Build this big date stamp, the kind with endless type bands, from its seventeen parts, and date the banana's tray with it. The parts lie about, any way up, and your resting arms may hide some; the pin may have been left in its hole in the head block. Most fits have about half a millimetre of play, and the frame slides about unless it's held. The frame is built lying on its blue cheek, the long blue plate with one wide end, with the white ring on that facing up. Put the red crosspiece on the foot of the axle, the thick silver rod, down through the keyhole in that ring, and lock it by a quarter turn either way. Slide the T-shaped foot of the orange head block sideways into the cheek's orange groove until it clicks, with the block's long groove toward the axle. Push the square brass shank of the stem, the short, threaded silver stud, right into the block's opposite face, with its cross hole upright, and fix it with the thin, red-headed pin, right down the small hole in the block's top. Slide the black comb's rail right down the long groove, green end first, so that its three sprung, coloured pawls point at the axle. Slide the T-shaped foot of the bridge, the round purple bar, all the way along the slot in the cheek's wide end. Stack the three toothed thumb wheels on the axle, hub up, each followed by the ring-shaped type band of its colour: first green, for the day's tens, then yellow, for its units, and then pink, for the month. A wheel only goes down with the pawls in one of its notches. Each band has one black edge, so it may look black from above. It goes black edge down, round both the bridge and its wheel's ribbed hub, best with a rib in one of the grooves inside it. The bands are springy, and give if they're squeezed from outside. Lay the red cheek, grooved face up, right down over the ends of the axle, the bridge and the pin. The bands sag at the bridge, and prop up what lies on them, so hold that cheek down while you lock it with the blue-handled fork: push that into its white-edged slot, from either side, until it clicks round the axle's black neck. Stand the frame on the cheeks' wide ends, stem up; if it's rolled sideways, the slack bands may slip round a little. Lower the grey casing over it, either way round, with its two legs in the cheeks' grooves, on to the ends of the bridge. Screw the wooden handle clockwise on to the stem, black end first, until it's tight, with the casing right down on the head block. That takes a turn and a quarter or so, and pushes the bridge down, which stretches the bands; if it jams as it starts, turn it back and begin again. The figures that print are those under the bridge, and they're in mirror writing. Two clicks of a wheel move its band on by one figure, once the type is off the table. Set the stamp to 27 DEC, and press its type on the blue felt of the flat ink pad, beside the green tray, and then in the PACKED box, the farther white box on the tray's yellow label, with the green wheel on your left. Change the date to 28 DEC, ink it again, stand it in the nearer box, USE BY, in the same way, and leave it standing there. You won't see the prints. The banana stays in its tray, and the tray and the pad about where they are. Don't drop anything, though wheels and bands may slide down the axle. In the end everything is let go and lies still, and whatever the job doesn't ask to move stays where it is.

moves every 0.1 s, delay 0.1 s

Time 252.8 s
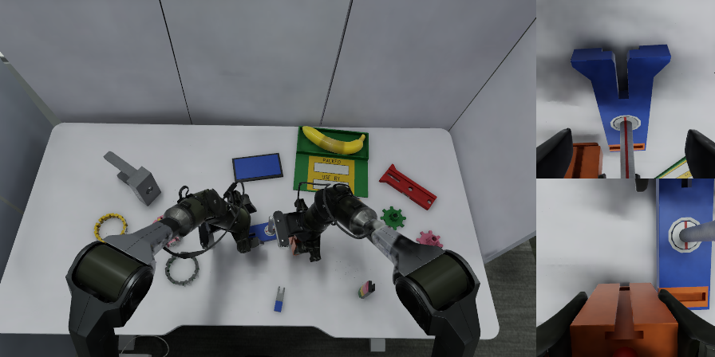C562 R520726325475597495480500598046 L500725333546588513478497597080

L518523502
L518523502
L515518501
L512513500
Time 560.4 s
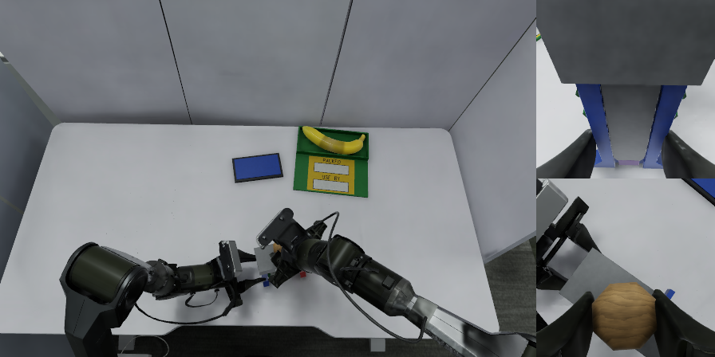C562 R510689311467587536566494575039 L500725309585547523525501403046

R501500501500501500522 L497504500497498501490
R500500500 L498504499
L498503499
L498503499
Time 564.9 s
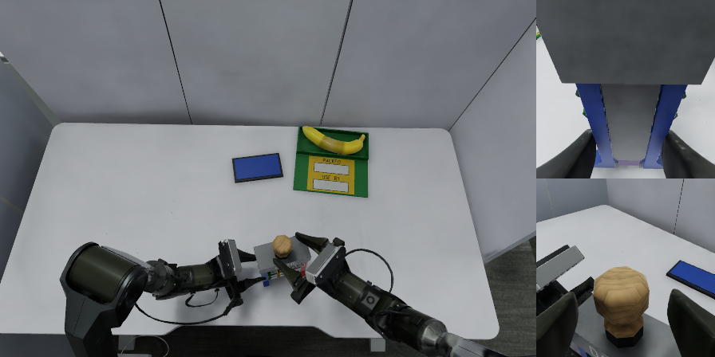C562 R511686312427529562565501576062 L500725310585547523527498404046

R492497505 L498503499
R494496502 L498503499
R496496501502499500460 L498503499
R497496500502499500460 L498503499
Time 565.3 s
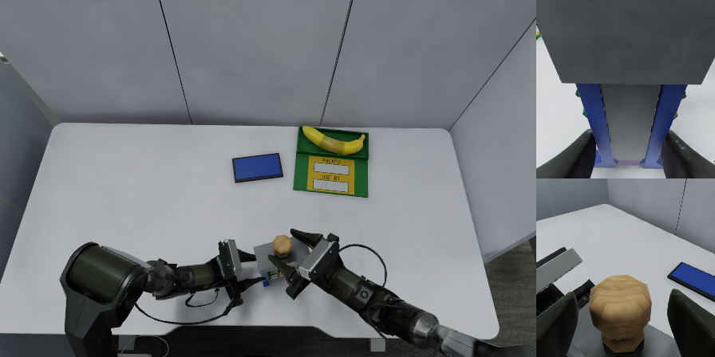C562 R509686313427529562565500576056 L500725310585547523527498404046

R497496500502499500460 L498503499
R497496500502499500463 L497503499
R497496501502499500463 L498503499
R498496501502499500463 L498503499
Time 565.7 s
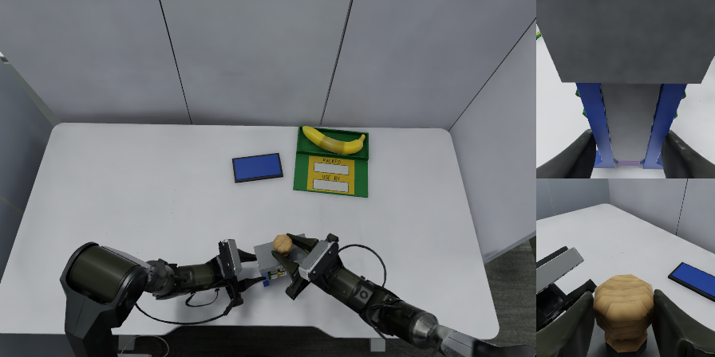C562 R509687313427530561564500577038 L500725310585547523527498404046

R498496500 L498502499
R498496501 L498502499
R498497501 L498501499
R499497501 L499500499500500500490
R499497500 L500499500
R499497500 L500497500501501499490
R499497500 L500498500501501499527
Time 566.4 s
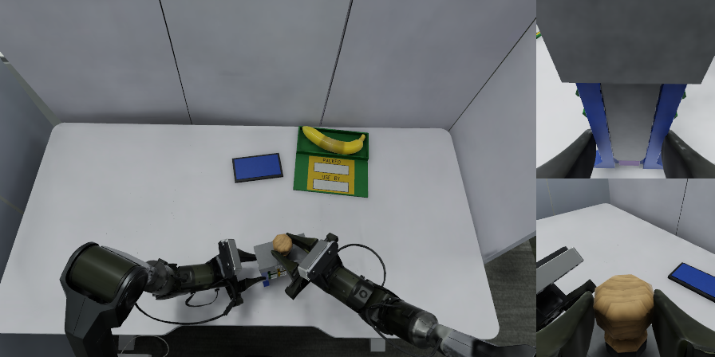C562 R509686313427530561564499577038 L500725310585547523527498404046

R499497500 L500498500501501500527
R499498500 L500498500501501500523
R500498500 L502494501502501498505
R500498500 L503491501502501496500
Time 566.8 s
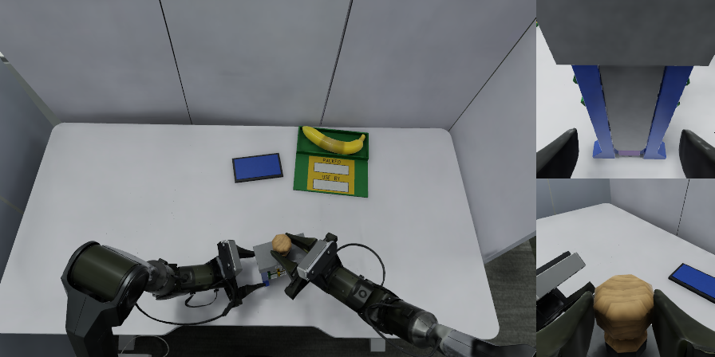C562 R509686313427530561564499577038 L499727310583551523528497404071

L504490501502501496500
L504490501502501496500
L503492501502500497500
L502494501502500498500
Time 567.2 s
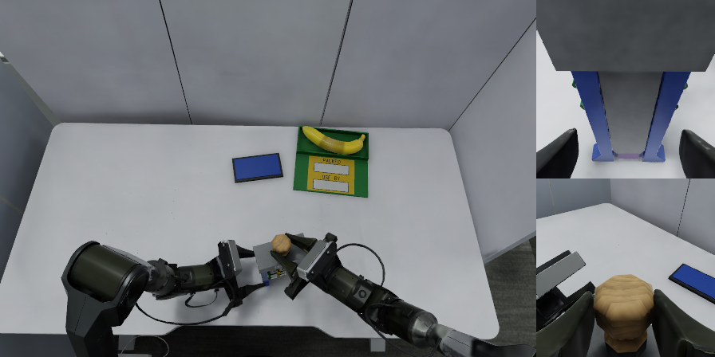C562 R508686313427530561563498577038 L500726309584549522527497404071

L497493500
L493491499
L488489496
L486489493
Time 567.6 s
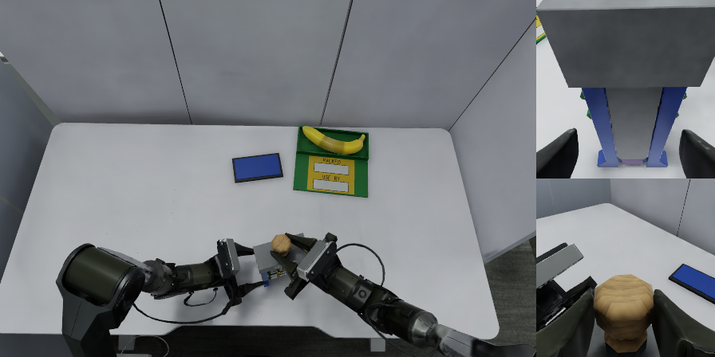C562 R508686313427530561563498577038 L499723310585547524527500404071

L485491492
L487493493
L489496494
L491497494497500502500
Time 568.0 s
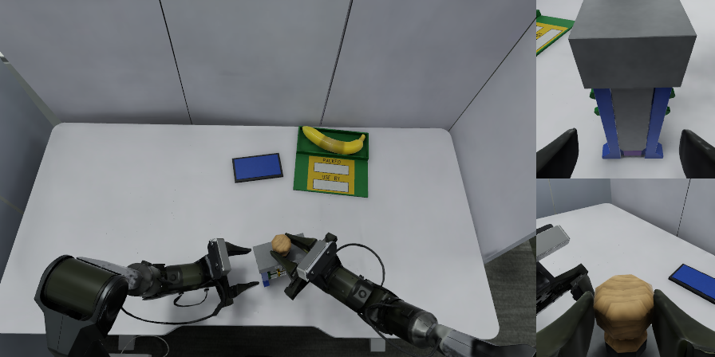C562 R508686313426530561563498577038 L495719309586546524526500404071

L491498495497499502500
L491499495497499502500
L491499495
L492500496
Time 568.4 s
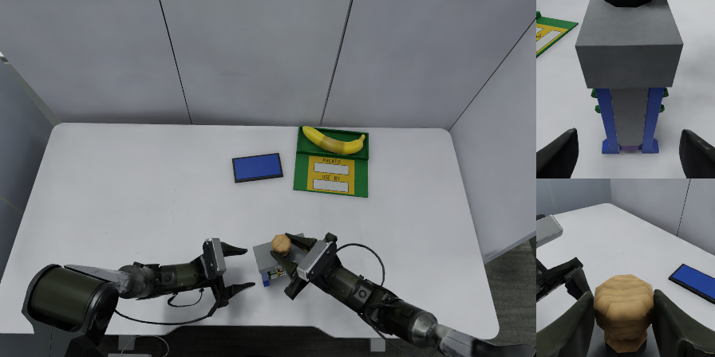C562 R508686313426530561563498577038 L493717308586546523526499403071

L494502496
L496503497
L497504498
L497504498
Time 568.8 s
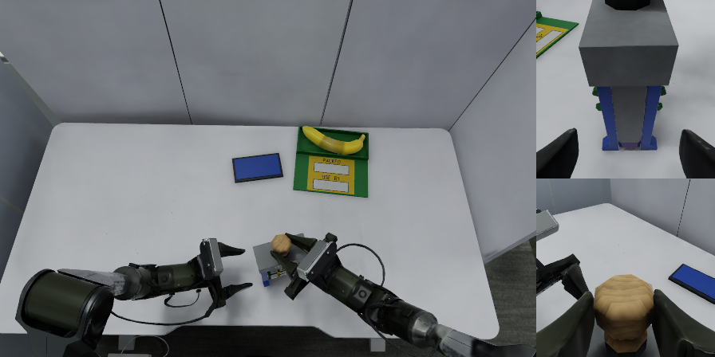C562 R509686313427530561563498577038 L492716308586546523526499403071

L497504498
L498504498
L498503498
L499502499
hold
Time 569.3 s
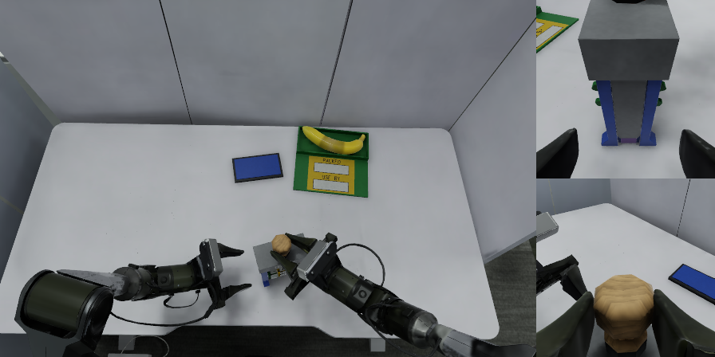C562 R509686313427530561563498577038 L491717307585547523527498404071

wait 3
R497480502505500506490
R494461504509500511490
R493444504513500515490
R492427504517499520490
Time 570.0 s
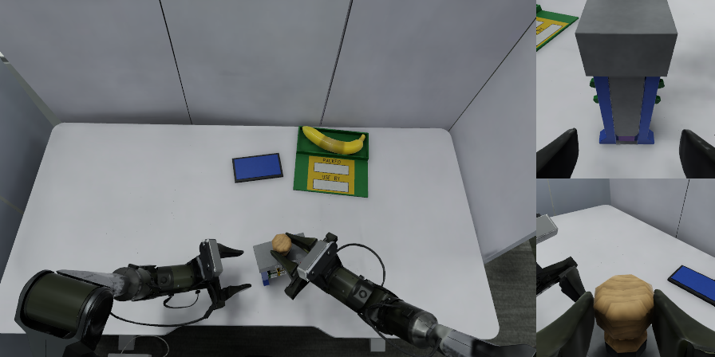C562 R509685313426528562564498577038 L491717307585548523527498404071

R494439503513499515490
R496457501507499509490
R499472499501499504490
R500480498498499501490
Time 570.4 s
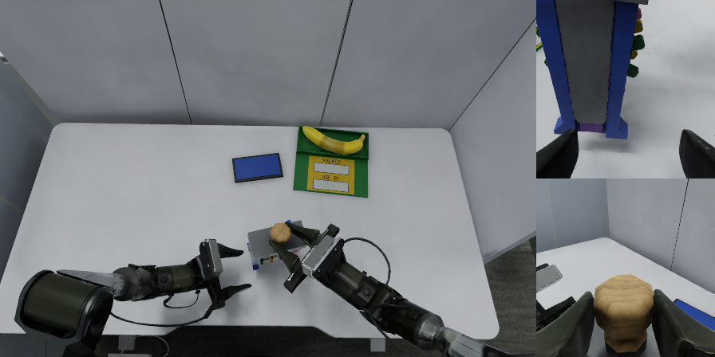C562 R508674315425516564564497577038 L491717307585548523527498404071

R500478497498499501490
R500471497499498502490
R500464498500498504490
R500461499500499505490
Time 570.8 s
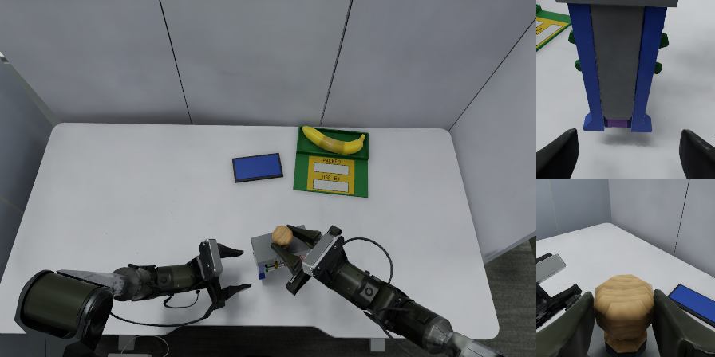C562 R508674313425524562563499577038 L491717307585548523527498404071

R498465506501499505490
R497469514501500504490
R493475531501501504490
R490481545501502503490
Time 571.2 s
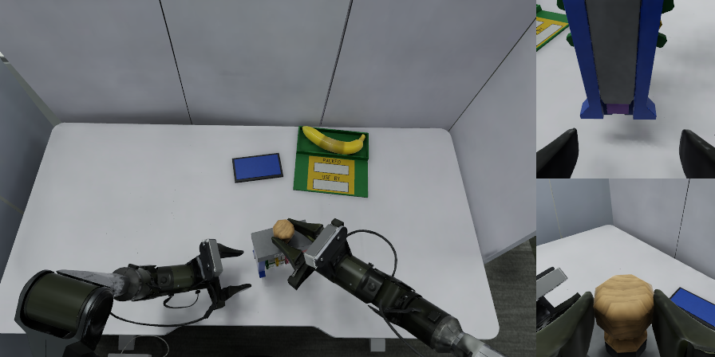C562 R508669317425525561563501577038 L491717307585548523527498404071

R486486561501503503490 L501499505499497498493
R484487570502503503490 L503497510498494497493
R483485570503502503490 L506492525493484493488
R484483567503502504490 L509488536489477488491
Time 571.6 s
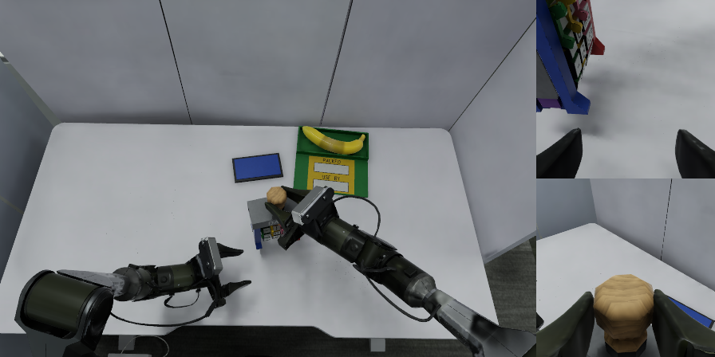C562 R505672339429529564567501574038 L492716309584546527533495406062

R485482563503502504490 L509484548486469483487
R486481562503502504490 L508483553484465481491
R487481563502503503490 L506482552482464478488
R488481564502504503490 L504483550482465476492
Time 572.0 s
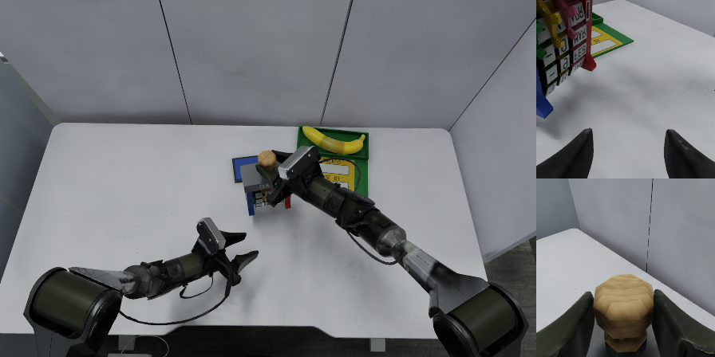C562 R501673357430529565568501573038 L494712322580539547558475422048

R491480562502505502490 L502485545482466474488
R493480561502506502490 L500487541482467473491
R497483550502506502490 L499489535483469474489
R500485541502506502490 L498491530484472475493
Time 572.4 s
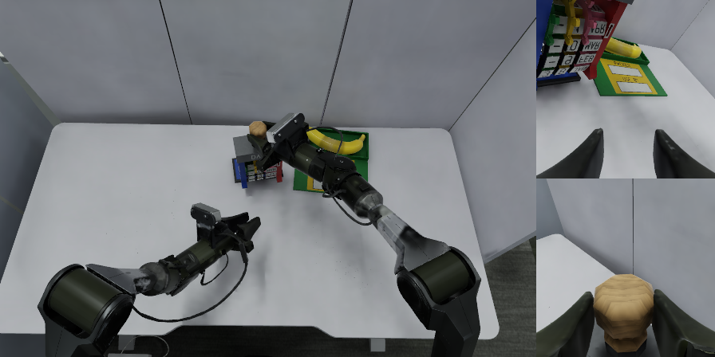C562 R496676379431530566569502572038 L495707336564530570570440461032

R503491526503505503490 L498493525484473474489
R504495517503505503490 L497495523484472472492
R505491510504505503490 L497497519484471470488
R505487508504504504490 L496500517483471469491
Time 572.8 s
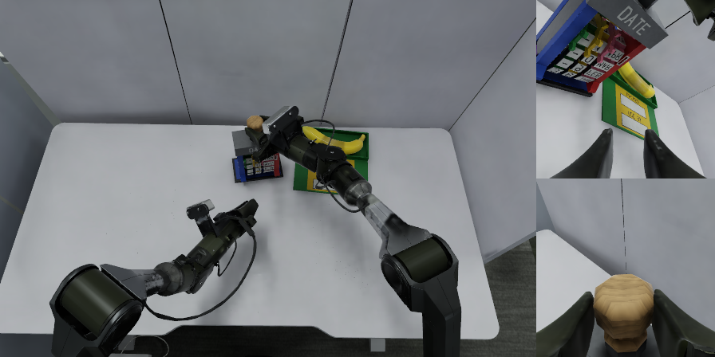C562 R495684384432531566570502572038 L495704343548528583556417496018

R506480506504504504490 L497502512484473469490
R506478505504504503490 L497504509485474470494
R506478505503504503490 L499505505488478475491
R506478504503504502490 L500505503490482479494
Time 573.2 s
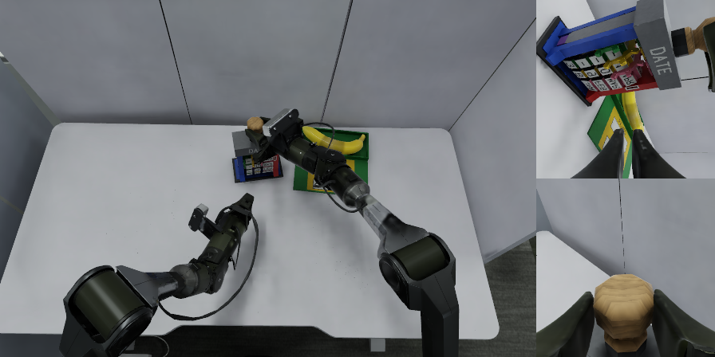C562 R495684384431529567570502571038 L494705346533530589527406522003

R506477504503503502490 L501505501493488486500
R505478504503503502490 L502503501495493491500
R505479504502503502490 L504502501498497496500
R505480504502503502490 L505501501
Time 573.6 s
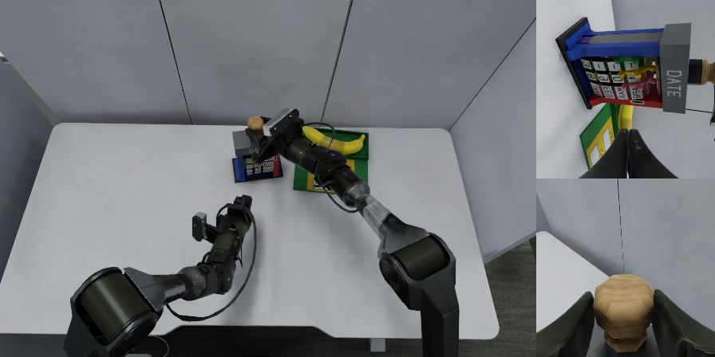C562 R495684384432529567571502571038 L493706346524534591508406533000

R503482503502502502490 L505500501
R501487501 L505500502
R499493500 L505500502
L504499502
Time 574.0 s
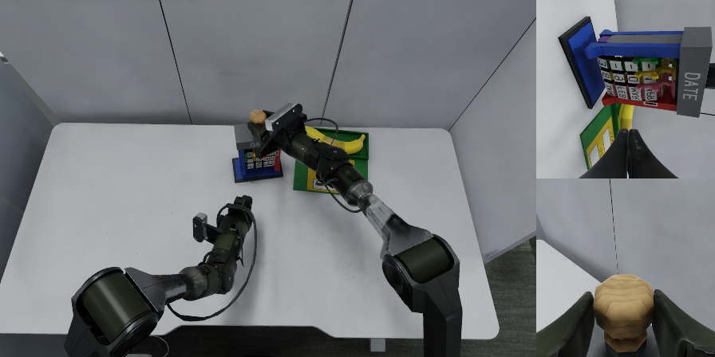C562 R496679385433527569572501569038 L494706346524534591507406533000

R499502500 L502499501
R499503500
R499503500
R499502500
R499502500
R499502500
R500502500
R500503500
R500503500
R500504500
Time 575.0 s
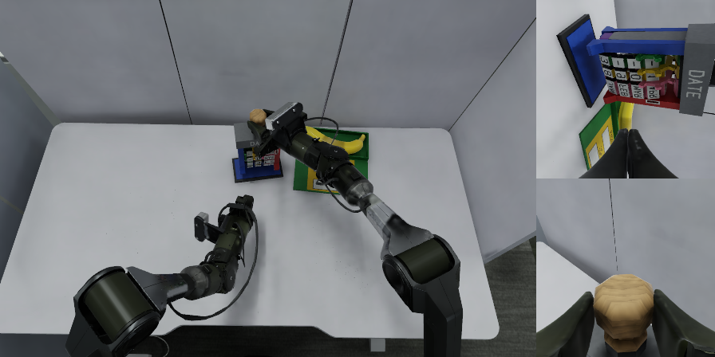C562 R496678385433527570572502569038 L494706346524534591507406533000

R500506500
R500510500
R500513500
R500517499
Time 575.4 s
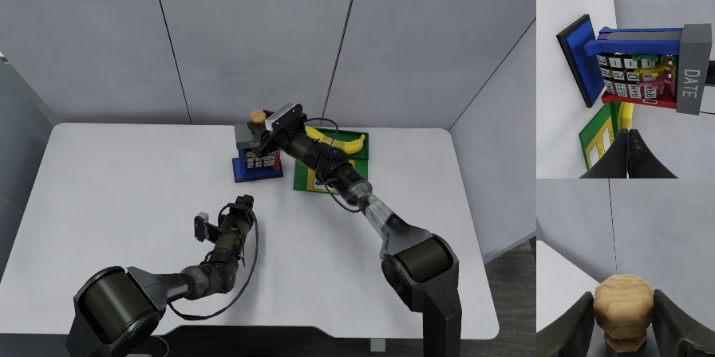C562 R496680386434527570573501569038 L494706346524534591507406533000

R500519499498499499490
R501527498497500498490
R503532498495500497490
R503529498496500496490
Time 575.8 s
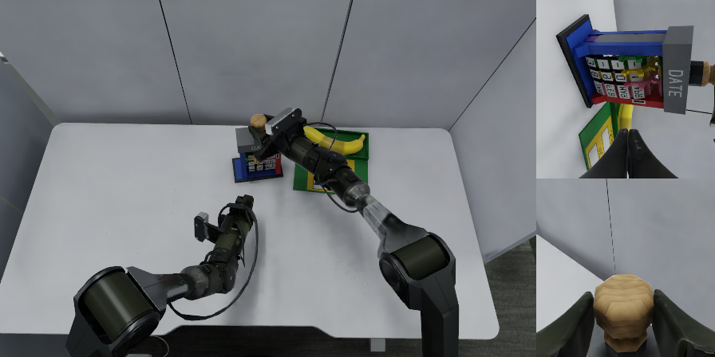C562 R497684386434528570573501568038 L494706347524534591507406533000

R503536497494500495490
R504543497493500494490
R505548497492501493490
R505551497492501492490
R505553497491501492490
R506556497491501492490
R507558497491501491490
R507560497490501491490
R507563496490501490490
R507564496490501490490
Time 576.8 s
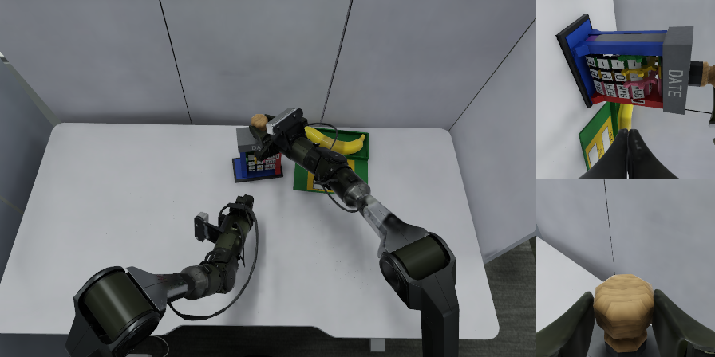C562 R497684386435528570574502568038 L494706346524534591507406533000

R507565496490501490490
R507565496490502490490
R507565496490502490490
R507565496490501490490
R508565497490501489490
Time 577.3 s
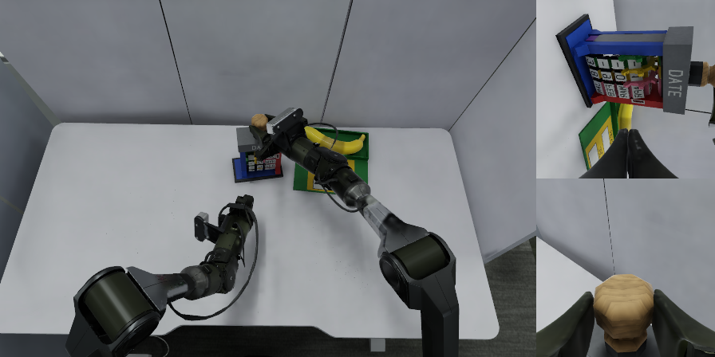C562 R497684387435528570574503567038 L494706346524534591507406533000

R508565496490501489490
R507562496490501490490
R506558496491501491490
R506558496491502491490
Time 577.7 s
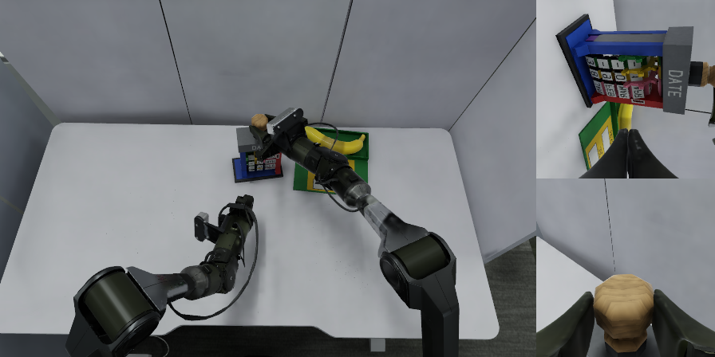C562 R497684386434527570573503568038 L494706346524534591507406533000

R507558496491502491490
R507558497491502491490
R507558497490502491490
R507558497490502491490
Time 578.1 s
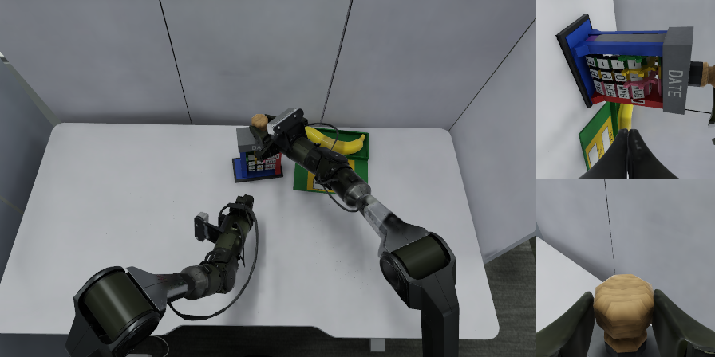C562 R498684386434527570573503568038 L494706346524534591507406533000

R501495496501499501490
R496432495512497511490
R495416490514495512490
R494400487516494514490
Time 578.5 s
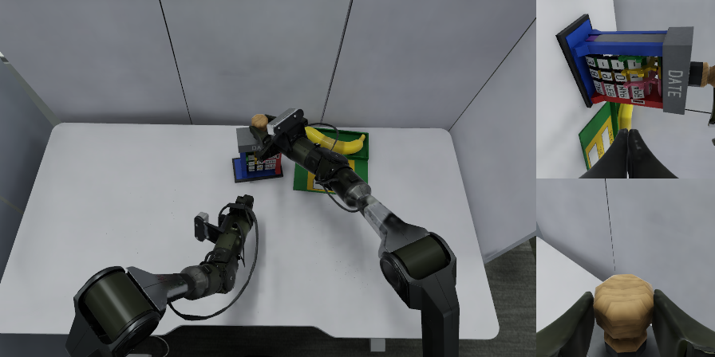C562 R498684386434527570573502568038 L494706346524534591507406533000

R495413489513495512490
R496430492509497509490
R498444493506498506490
R501455495503500503490
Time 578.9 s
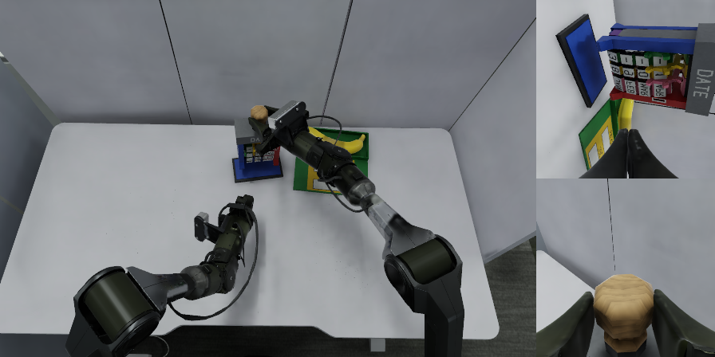C562 R497675386433523570572501569038 L494706347524534591507406533000

R503454497503501502490
R503448498503501503490
R505442498505501504490
R508439498505501505490
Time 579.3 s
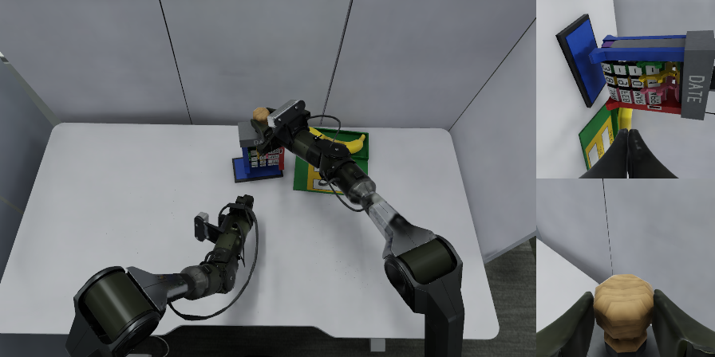C562 R498678386435529570574501568038 L494706347524534591507406533000

R522444498506503505490
R534450498506504506490
R550457499507506506490
R561463500507508505490
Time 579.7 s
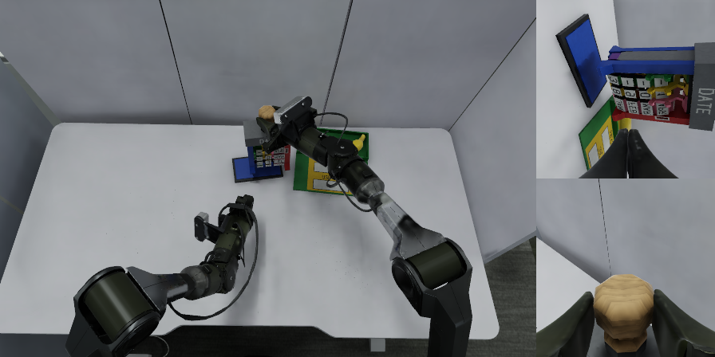C562 R504675385436531571575502567038 L494706347524534591507406533000

R566465501507509505490
R566465501507509505490
R563463499508508506490
R560461498508507506490
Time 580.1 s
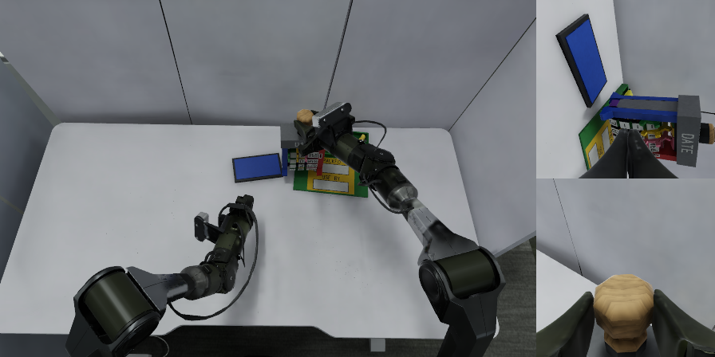C562 R527679386446534577582501557038 L494706347524534591507406533000

R552461497509505506490
R545462498509504506490
R528470498509502506490
R515477498509500506490
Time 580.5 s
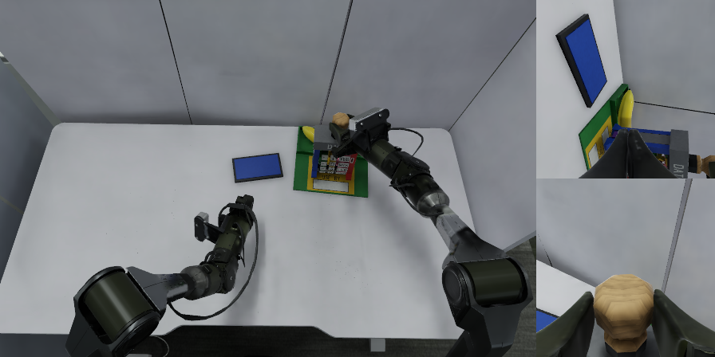C562 R547681385454535582587501549038 L494706347524534591507406533000

R502483498509499506490
R494487499509497507490
R492484501509497507490
R493484501508497506490
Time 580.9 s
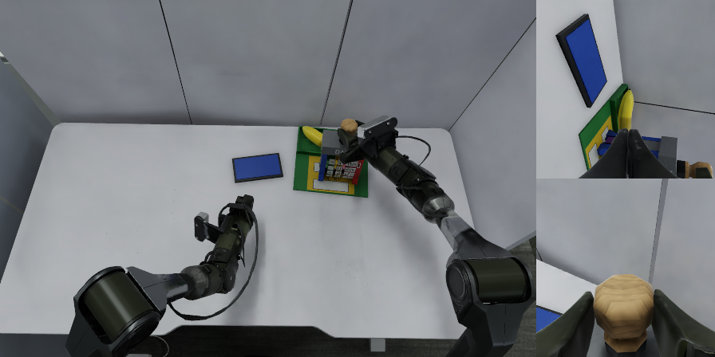C562 R550685384454532583588501548038 L494706347524534591507406533000

R495483501506498505490
R495482500505498504490
R495482500505498504490
R495482500505498504490
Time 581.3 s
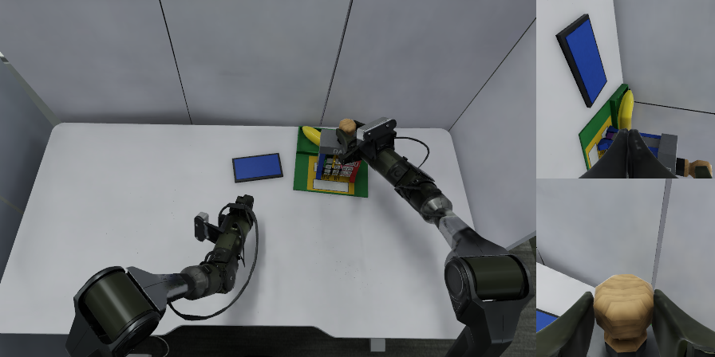C562 R550686385454531583588501548038 L494706347524534591507406533000

R495482500505498504490
R495482500505498504490
R496483500504499503490
R496484500504499503490
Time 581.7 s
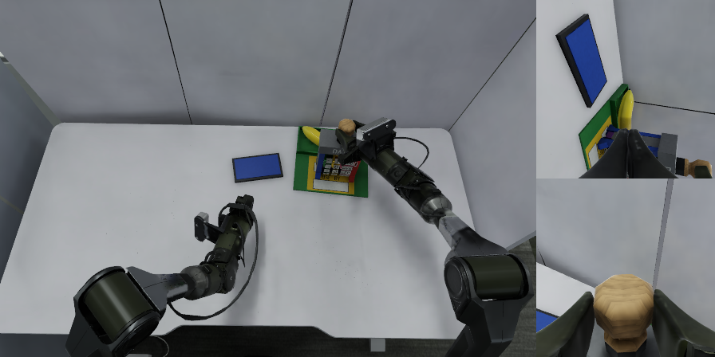C562 R549686385453530583587501549038 L494706347524534591507406533000

R497485500503499503490
R498486500503499502490
R499487501503499502490
R499489501
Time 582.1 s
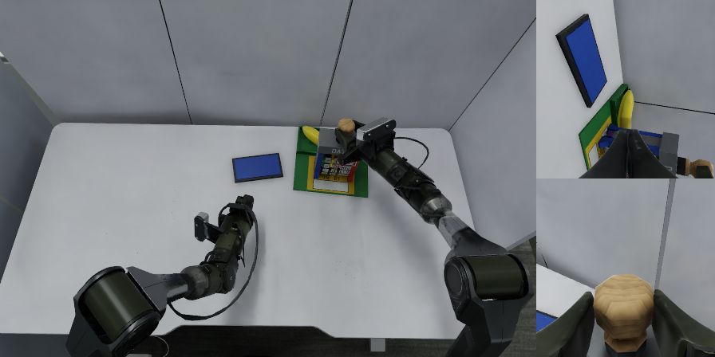C562 R549685384452528583587502550038 L494706347524534591507406533000

R499490501
R499492500
R500494500
R500497500
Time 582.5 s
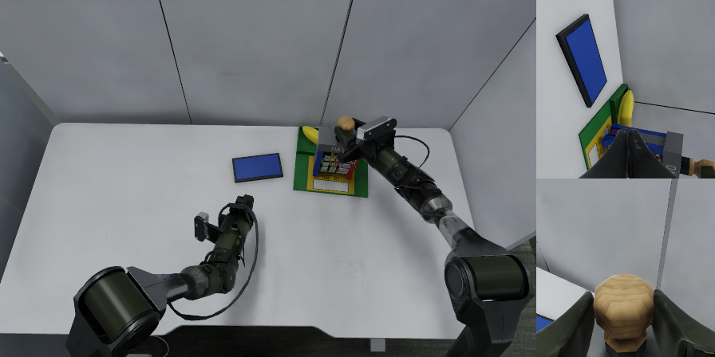C562 R548683385452527583587502550038 L494706347524534591507406533000

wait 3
R500501501
R500502502
R499505502
R499508503
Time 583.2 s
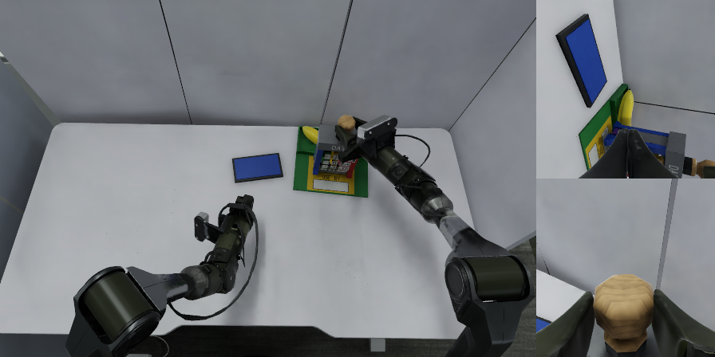C562 R548682385451526583587501550038 L494706347524534591507406533000

R499511503
R499514502
R500514501
R500513500
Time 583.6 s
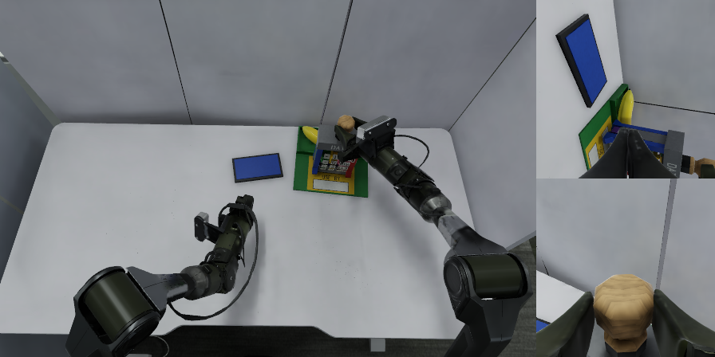C562 R548683386452525584587501550038 L494706347524534591507406533000

R501522499496500498490
R503532497493501497490
R504539496491501496490
R505541495490501495490
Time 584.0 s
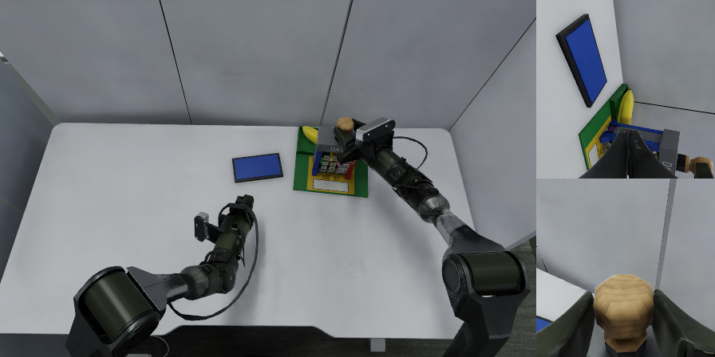C562 R548685386452526584587502550038 L494706347524534591507406533000

R506543495489502495490
R506546495488502494490
R506549494488502494490
R507551494487502493490
R508554494487502493490
R508556494486503493490
R508559493485503492490
R508559493485503492490
R509560493485503492490
R510560493485503492490
R509560493485503492490
R509560493485503492490
R509560493485503492490
R509560493485503492490
R510560493485503492490
R509557493486503493490
R509553493487503493490
R508553493487502493490
R508553493487503493490
R508553493487503493490
R501496496501500500490 L506497503502501499500
R495439499515497508490 L512493506505503498500
R493425497518496509490 L529484512512508496500
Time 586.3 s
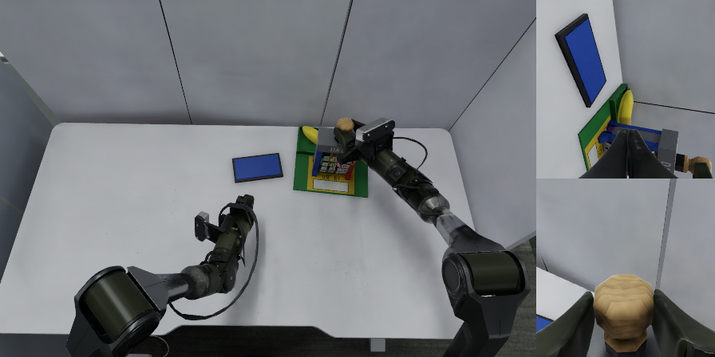C562 R548686385452526583587502550038 L495706347525533591508405532000

R490409494521495511490 L542477516517512494500
R492421495517496508490 L548475515519514492500
R495440497512498505490 L546475512518515492500
R498456497506499503490 L541480509515514492500
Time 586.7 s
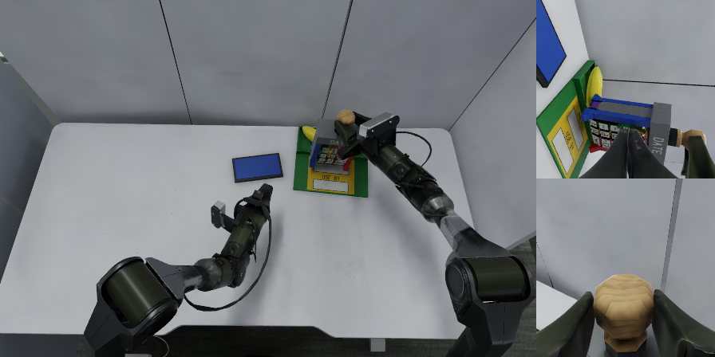C562 R547676385449519584586501551038 L508700352538515591505401515000

R500467497502500501490 L536483508513512493500
R501464498501500500490 L526488512508508495500
R501456498503500500490 L519493516505504497500
R499448497505500501490 L511496515
